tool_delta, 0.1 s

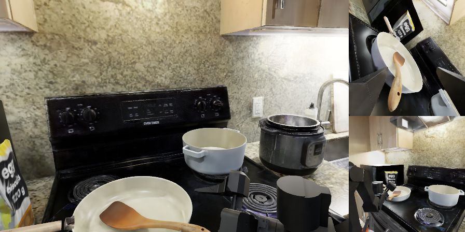R 36 301 371, -86 8 51, 26 -78 57, 86. Camera 417, -1 26 97, 100 2 0

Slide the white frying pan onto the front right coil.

R508506493500500500500
